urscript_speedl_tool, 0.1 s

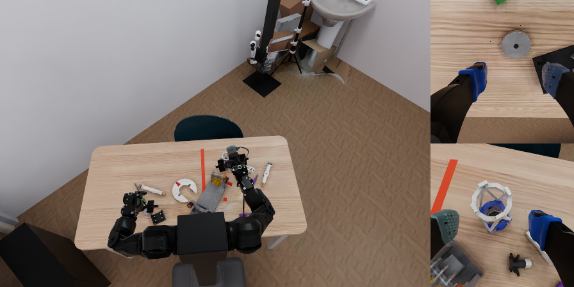R 58 1190 606, -19 71 68, 96 -1 27, 73. L -370 1287 359, 0 100 -4, 100 0 5, 59. Camera 1334, -1 86 51, 100 1 0

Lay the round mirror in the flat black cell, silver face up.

speedl(in_tool([0.000, 0.000, 0.000, 0.00, 0.00, 0.00]), a=5) # right
rq_move(57) # right
speedl(in_tool([0.031, 0.019, 0.037, -0.09, 0.13, 0.00]), a=5) # left
rq_move(94) # left
